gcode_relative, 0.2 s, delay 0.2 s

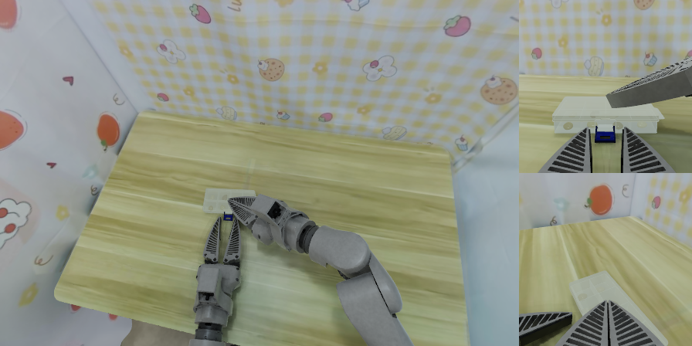R 602 190 44, 41 77 -49, 89 -46 1, 0. L 553 204 13, 97 3 -23, 3 -100 0, 36. Camera 391 56 707, 41 10 -91, 10 -99 -7

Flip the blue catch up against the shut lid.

T2 G91 G1 X2.2 Y1.4 Z0.0 A0.0 B0.0 C0.0 S35.7
